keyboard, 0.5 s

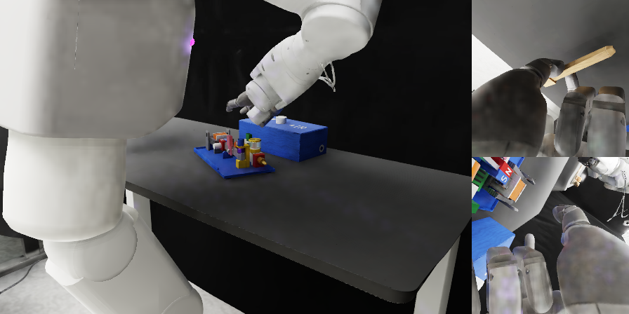R 3 207 1090, -71 54 45, -65 -25 -72, 46, tips -47 -71 198, -43 -127 198, -19 -80 97, 0 -82 92, 20 -87 81. L -344 299 1163, -7 99 -14, 89 0 -45, 7, tips -38 92 190, -37 106 191, -17 78 100, 1 80 93, 21 82 84. Camera 347, 0 30 95, 100 0 0

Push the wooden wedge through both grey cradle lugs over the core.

R> d8 r49 s35 i4 e8 j26 z2 L> x7
